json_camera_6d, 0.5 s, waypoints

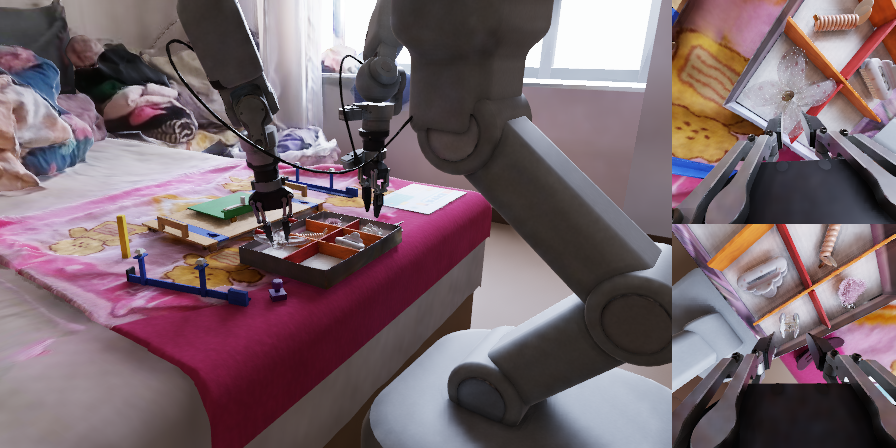R 85 -32 1256, 0 95 33, -42 -30 86, 45. L -119 40 1138, 14 91 38, 98 -19 9, 24. Camera 466, 0 -94 -33
{"right": {"position": [0.085, -0.032, 1.256], "rotation": [-0.906, 0.138, -0.399, -0.422, -0.296, 0.857], "gripper": 0.045}, "left": {"position": [-0.119, 0.040, 1.138], "rotation": [-0.150, -0.364, 0.919, 0.979, -0.187, 0.086], "gripper": 0.024}}

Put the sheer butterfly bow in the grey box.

{"right": {"position": [0.085, -0.032, 1.256], "rotation": [-0.905, 0.138, -0.402, -0.425, -0.296, 0.856], "gripper": 0.046}, "left": {"position": [-0.121, 0.057, 1.142], "rotation": [-0.145, -0.358, 0.922, 0.980, -0.179, 0.085], "gripper": 0.018}}
